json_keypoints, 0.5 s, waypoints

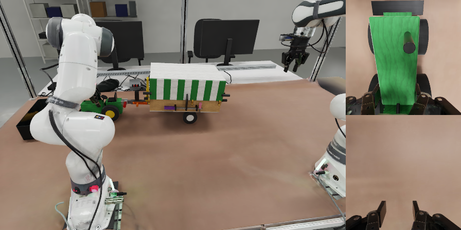R 399 -472 364, 0 0 -100, 3 -100 0, 46. L 630 599 103, 0 -27 -96, 100 -1 0, 55. Camera -546 287 723, 84 -11 -53, -13 -99 1
{"right": {"points": [399.6, -472.8, 483.7, 398.3, -439.4, 363.8, 400.1, -505.3, 363.6]}, "left": {"points": [630.7, 631.2, 218.3, 667.7, 598.7, 102.6, 593.0, 599.2, 102.7]}}

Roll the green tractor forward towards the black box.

{"right": {"points": [399.8, -472.8, 483.6, 398.4, -439.5, 363.8, 400.2, -505.3, 363.5]}, "left": {"points": [639.0, 639.0, 219.9, 654.3, 608.3, 103.6, 619.6, 609.6, 103.9]}}
